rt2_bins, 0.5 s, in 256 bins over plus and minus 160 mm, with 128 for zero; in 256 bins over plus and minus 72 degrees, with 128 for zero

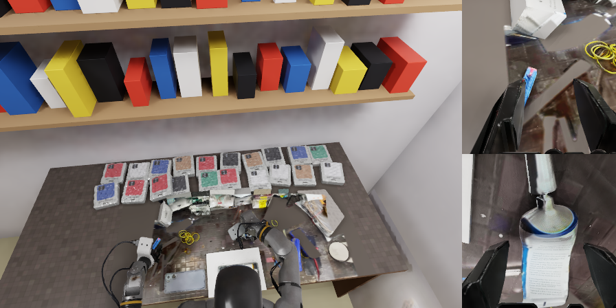R 345 -51 19, 7 -11 -99, 89 46 1, 63. L 258 342 71, 81 -7 -58, -8 -100 1, 38. Camera -84 19 1079, 64 2 -77, 3 -100 0

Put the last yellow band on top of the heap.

0 134 114 165 139 125 108 54 128 128 128 128 128 128 135
